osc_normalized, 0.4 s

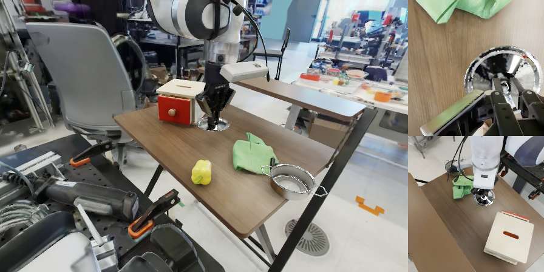R 615 16 76, -1 3 -100, -100 5 1, 17. Camera 184 -369 355, 62 60 -51, 72 -70 4

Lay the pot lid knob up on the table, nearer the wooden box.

[-0.002, 0.029, -0.206, 0.002, 0.006, -0.002, 1.00]
